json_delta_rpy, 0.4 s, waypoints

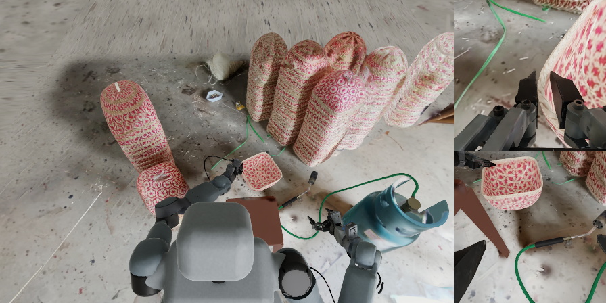R 295 -449 375, 75 31 -59, 37 -93 -2, 101. L 688 -112 167, 75 -41 -51, -48 -87 -1, 14. Camera -94 -25 1537, 53 0 -85, 0 -100 0

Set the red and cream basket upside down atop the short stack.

{"left": {"position": {"x": -51.1, "y": 27.8, "z": 130.0}, "rotation": {"roll": -13.6, "pitch": -3.2, "yaw": 6.5}, "grip": 0.00}}
